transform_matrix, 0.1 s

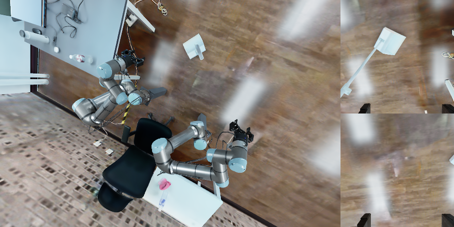R 383 -432 1109, 48 2 -88, -2 100 1, 88. L 389 407 1088, 50 -2 -86, 3 100 -1, 88. Camera 486 -67 1959, -36 7 -93, 51 -82 -26
right matrix: -0.877 -0.016 0.481 0.383 -0.008 1.000 0.018 -0.432 -0.481 0.012 -0.877 1.109; gripper: 0.088
left matrix: -0.863 0.030 0.504 0.389 0.021 0.999 -0.024 0.407 -0.504 -0.011 -0.864 1.088; gripper: 0.088

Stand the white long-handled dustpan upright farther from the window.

left matrix: -0.794 0.153 0.588 0.428 0.127 0.988 -0.086 0.354 -0.595 0.007 -0.804 1.012
